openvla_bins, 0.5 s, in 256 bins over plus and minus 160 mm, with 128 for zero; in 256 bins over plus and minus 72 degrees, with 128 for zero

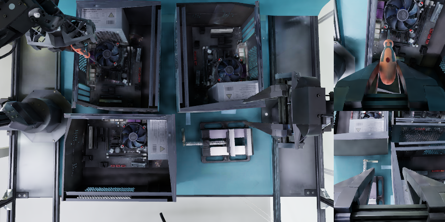R 192 2 476, -72 4 69, -1 -100 5, 42. L -249 -178 575, -1 5 100, 99 -13 2, 22. Camera 830, 2 -5 -100

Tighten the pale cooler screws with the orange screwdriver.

128 128 128 128 128 128 153 128 128 132 129 125 89 0
